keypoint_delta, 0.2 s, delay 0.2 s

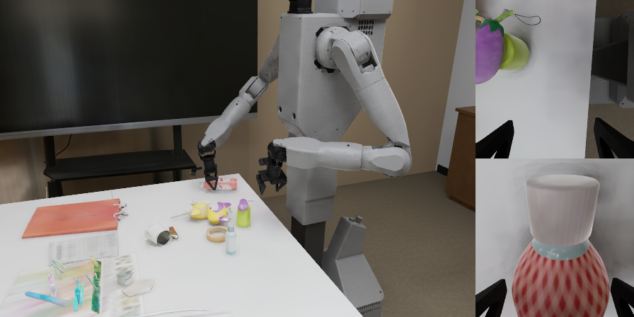R -124 896 2063, 17 98 1, -5 0 100, 89. L 132 749 1655, -10 95 29, 94 0 34, 69. Base. Camera 929, 0 34 94, 100 0 0

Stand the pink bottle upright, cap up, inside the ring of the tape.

R509514493498499553503500441 L500500500504500501496500498 B500500500
